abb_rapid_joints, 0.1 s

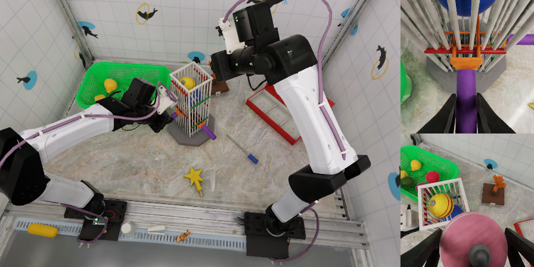R joints 35 94 123 -71 3 2, 336 -80 399, 65 37 -66, 51 -86 2, 59. L joints -32 80 56 -26 9 11, 306 87 158, 46 -47 -76, -71 -70 0, 18. Camera -156 -47 829, 52 2 -85, 8 -100 2
T_ROB_R: MoveAbsJ [35.2,94.1,122.9,-70.7,2.8,2.3], vmax, fine, tool0;
T_ROB_R: g_MoveTo 59.4;
T_ROB_L: MoveAbsJ [-32.2,79.9,56.0,-26.5,9.2,11.2], vmax, fine, tool0;
T_ROB_L: g_MoveTo 17.7;

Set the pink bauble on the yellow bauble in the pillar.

T_ROB_R: MoveAbsJ [37.2,97.0,122.3,-67.1,-0.5,0.8], vmax, fine, tool0;
T_ROB_R: g_MoveTo 57.1;
T_ROB_L: g_MoveTo 0.3;
